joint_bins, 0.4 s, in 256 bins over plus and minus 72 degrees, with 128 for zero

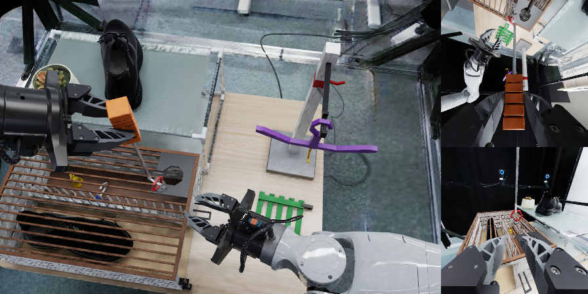R joints -25 -46 -26 -119 53 -16 -18, 295 114 240, 33 92 -21, 94 -34 0, 29. L joints 22 17 -32 -122 106 -27 55, 332 209 481, 36 -76 -54, 90 43 0, 29. Camera 86 33 928, 45 7 -89, 15 -99 0

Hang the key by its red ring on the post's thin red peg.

130 120 127 127 114 144 112 96 128 128 128 128 128 128 128 0
